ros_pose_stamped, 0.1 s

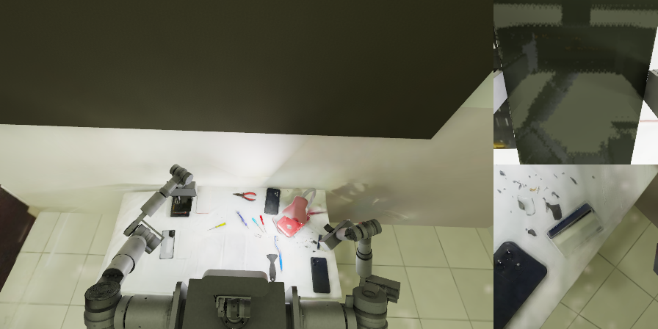R 379 -414 197, 32 3 -95, 62 -77 18, 80. L 614 324 63, 1 0 -100, 4 -100 0, 69. Camera -80 -19 1435, 57 0 -82, 3 -100 2
right_pose: {position: {x: 0.3793, y: -0.4141, z: 0.1966}, orientation: {x: 0.927, y: 0.339, z: 0.155, w: 0.043}}
right_gripper: {position: 0.0800}
left_pose: {position: {x: 0.6143, y: 0.3236, z: 0.0631}, orientation: {x: -1.000, y: -0.019, z: -0.003, w: 0.001}}
left_gripper: {position: 0.0691}

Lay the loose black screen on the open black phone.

right_pose: {position: {x: 0.3794, y: -0.4142, z: 0.1966}, orientation: {x: 0.927, y: 0.339, z: 0.155, w: 0.043}}
left_pose: {position: {x: 0.6242, y: 0.3566, z: 0.0595}, orientation: {x: -1.000, y: -0.026, z: -0.003, w: 0.001}}
left_gripper: {position: 0.0281}
